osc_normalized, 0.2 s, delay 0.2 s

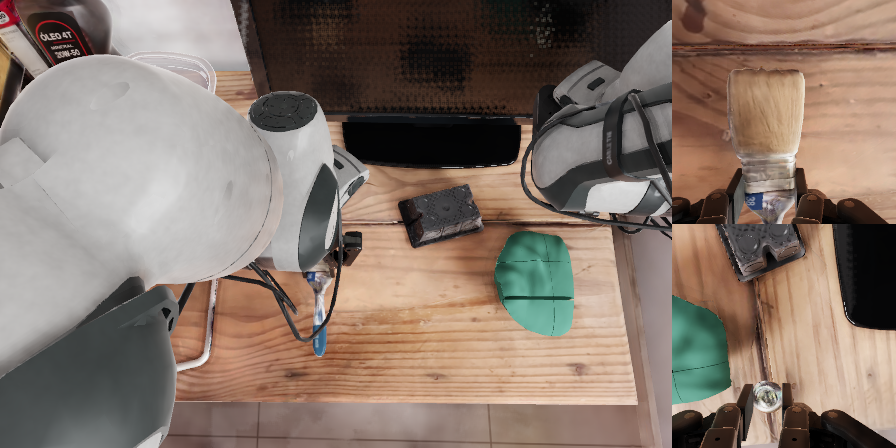R 460 -386 115, -1 -1 -100, 99 -13 0, 24. L 358 -29 42, -22 -8 -97, -1 -100 8, 39. Camera 153 -60 884, 31 1 -95, 1 -100 0

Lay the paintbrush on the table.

[0.000, 0.000, 0.000, 0.000, 0.000, 0.000, 1.00, -0.002, -0.002, -0.034, 0.000, 0.000, 0.000, 1.00]
